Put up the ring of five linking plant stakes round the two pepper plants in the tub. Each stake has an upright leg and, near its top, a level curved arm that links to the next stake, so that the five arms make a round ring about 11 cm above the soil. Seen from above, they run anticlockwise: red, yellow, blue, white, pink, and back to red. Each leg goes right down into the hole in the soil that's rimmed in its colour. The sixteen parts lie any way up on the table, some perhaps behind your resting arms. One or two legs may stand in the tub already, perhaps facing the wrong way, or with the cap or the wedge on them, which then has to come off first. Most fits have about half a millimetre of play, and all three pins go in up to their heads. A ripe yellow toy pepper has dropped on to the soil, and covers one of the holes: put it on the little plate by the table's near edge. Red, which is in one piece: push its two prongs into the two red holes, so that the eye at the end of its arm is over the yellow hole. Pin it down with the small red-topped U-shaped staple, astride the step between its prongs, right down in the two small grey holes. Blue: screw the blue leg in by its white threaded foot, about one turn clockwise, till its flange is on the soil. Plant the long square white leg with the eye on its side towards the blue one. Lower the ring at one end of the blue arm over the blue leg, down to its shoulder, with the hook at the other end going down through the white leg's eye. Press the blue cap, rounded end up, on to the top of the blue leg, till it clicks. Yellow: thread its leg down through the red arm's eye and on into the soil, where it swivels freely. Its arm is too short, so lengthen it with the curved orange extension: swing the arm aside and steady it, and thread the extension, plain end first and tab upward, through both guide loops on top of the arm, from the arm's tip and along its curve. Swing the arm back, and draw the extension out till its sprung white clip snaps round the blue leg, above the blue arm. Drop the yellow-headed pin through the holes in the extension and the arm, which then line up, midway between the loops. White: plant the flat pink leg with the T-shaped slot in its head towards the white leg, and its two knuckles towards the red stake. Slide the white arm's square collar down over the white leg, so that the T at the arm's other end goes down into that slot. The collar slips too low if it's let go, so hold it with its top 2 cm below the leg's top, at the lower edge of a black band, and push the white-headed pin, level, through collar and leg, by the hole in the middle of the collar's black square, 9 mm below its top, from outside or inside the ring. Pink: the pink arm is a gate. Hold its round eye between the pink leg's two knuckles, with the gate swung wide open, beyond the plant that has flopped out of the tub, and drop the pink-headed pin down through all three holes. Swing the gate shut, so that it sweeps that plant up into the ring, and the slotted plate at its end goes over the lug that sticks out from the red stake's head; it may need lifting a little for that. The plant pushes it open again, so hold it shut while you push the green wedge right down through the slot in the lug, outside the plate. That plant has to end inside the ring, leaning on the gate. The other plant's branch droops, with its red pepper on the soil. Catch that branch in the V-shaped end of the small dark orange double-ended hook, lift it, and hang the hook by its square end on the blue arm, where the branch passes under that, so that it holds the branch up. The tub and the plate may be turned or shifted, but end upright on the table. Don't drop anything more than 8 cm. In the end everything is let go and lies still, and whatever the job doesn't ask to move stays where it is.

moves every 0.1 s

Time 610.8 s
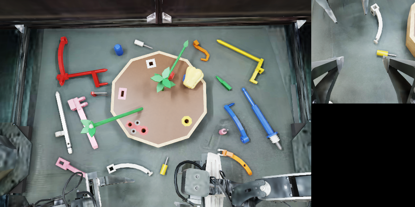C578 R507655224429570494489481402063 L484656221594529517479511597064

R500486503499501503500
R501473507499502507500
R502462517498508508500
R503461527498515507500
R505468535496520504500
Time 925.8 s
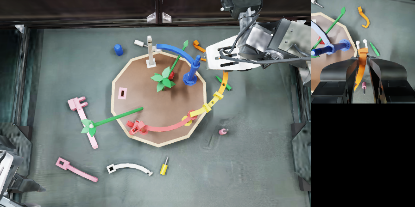C578 R537632299493596527401497484010 L438627224546587481537501593024

R500500495499504500490
R500500494500504500490
R500501494500504500490
R501500495500504500490
R501500497500503499490
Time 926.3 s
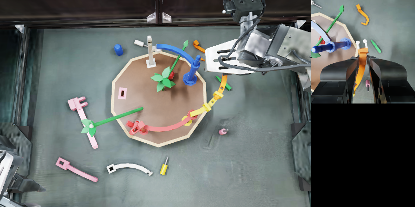C578 R537632296494596527401496491010 L438627224546587481537501593024

R501500498
hold
hold
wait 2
R499500499500502500490
R498500497500503500490
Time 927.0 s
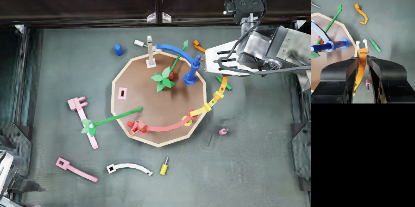C578 R537632296495596527400497493010 L438627224546587481537501593024

R498500494500505500490
R498500493500507500490
R498500493500508500490
R498499493500508500490
R498500494500507500490
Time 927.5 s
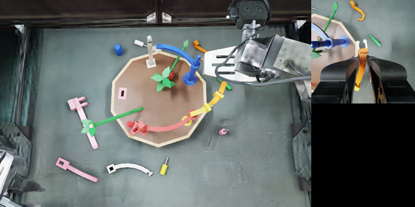C578 R537632292498596527400497504010 L438627224546587481537501593024

R498500495500506500490
R498500497500504500490
R498500497500504500490
R497500497500504500490
R497500497500504500490
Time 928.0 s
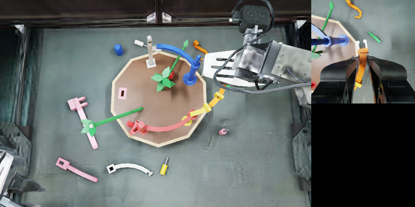C578 R538632290500596527401497512010 L438627224546587481537501593024

R497500497500504500490
R497500498500504500490
R496500497500505500490
R496500496500506500490
R494500494500507500490
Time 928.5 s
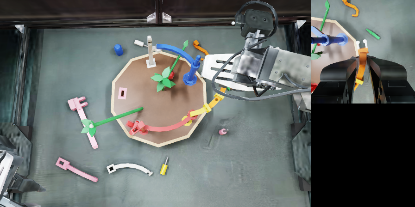C578 R537632288502596527402496521010 L438627224546587481537501593024

R494499494500507500490
R494500494500507500490
R494500494500508500490
R495500494500508500490
R494500494500508500490
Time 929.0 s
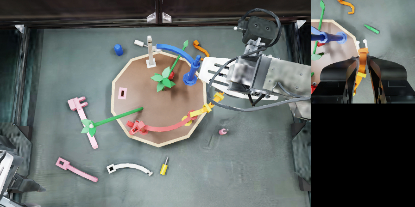C578 R536632285505596526406496533010 L438627224546587481537501593024

R494500494500508500490
R494500495500508499490
R494500496500506500490
R495500497500504500490
R496500499
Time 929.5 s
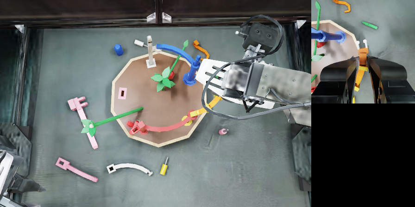C578 R535632283507596525409496542010 L438627224546587481537501593024

R496500500
R497500501
R497500501
R496499501
R497500501
R497500501
R497500501
R497500501
R497500501
R497499501
R497500501
R497500501
R497499501
R497500501
R496500501
R497500501
R497500501
R497500501
R497500501
R497500501
R497500501
R497500501
R497500501
R497500501
R498499501
hold
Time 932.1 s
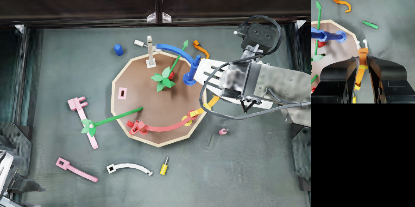C578 R535632283508596525409496542010 L438627224546587481537501593024

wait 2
R498499501499498500490
R497499502499496500490
R496499503500494500490
R496500504500494500490
R496500505500494500490
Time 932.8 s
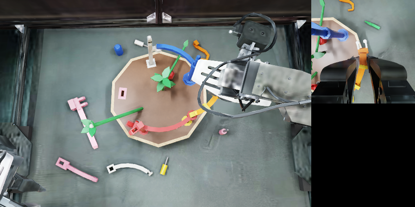C578 R533632283507597525407497536010 L438627224546587481537501593024

R496500505500493500490
R496501505500493500490
R495500505500493500490
R495500505500493500490
R496500505500493500490
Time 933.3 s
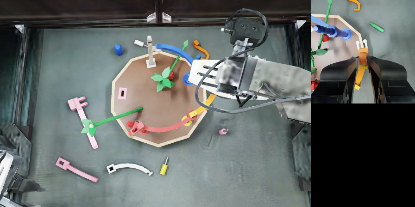C578 R532632285504597526403498526010 L438627224546587481537501593024

R496500505500493500490
R496501505500493500490
R495501505500493500490
R495500504500493500490
R495500505500494501490
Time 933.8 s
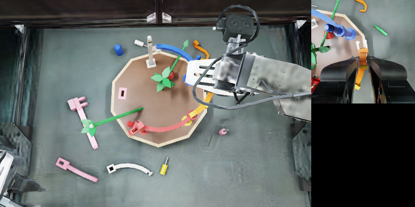C578 R530632286502596526401498515010 L438627224546587481537501593024

R496500504500494501490
R496500504500493501490
R495500504500493500490
R495500504500493500490
R495500504500493500490
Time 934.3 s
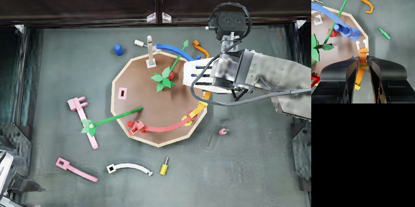C578 R528632287499596527400498505010 L438627224546587481537501593024

R495500504500493500490
R495500504500494501490
R495500504500494501490
R495500504500494501490
R495500504499493500490
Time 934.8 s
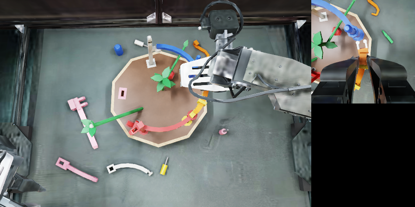C578 R526632288497596527400498495010 L438627224546587481537501593024

R494499504500493500490
R494499503500493501490
R494500503500494501490
R496500502500496501490
R498500502
